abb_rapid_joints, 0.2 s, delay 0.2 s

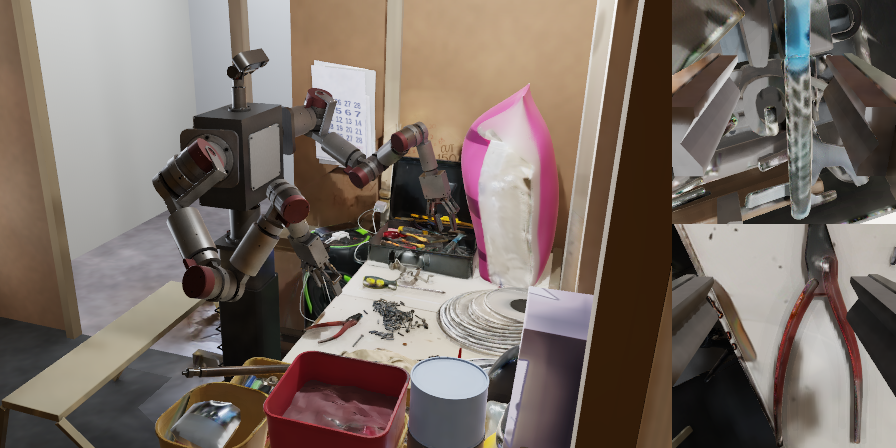R joints 131 -53 -83 -107 72 121 -19, 346 -283 132, 18 45 -88, 90 -43 -4, 58. L joints 20 96 -67 -59 -9 115 -116, 553 306 127, 28 13 -95, 94 -21 25, 39. Camera 902 -1736 881, -32 88 -34, 94 35 0
T_ROB_R: MoveAbsJ [130.9,-52.9,-83.1,-106.9,72.0,120.9,-18.5], vmax, fine, tool0;
T_ROB_R: g_MoveTo 58.0;
T_ROB_L: MoveAbsJ [20.0,96.1,-66.9,-59.1,-8.9,114.8,-116.4], vmax, fine, tool0;
T_ROB_L: g_MoveTo 39.2;

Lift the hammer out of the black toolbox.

T_ROB_R: MoveAbsJ [130.7,-52.9,-83.1,-106.7,72.0,121.0,-18.6], vmax, fine, tool0;
T_ROB_R: g_MoveTo 57.9;
T_ROB_L: MoveAbsJ [18.2,96.3,-67.0,-51.0,-10.1,109.9,-114.9], vmax, fine, tool0;
T_ROB_L: g_MoveTo 40.2;
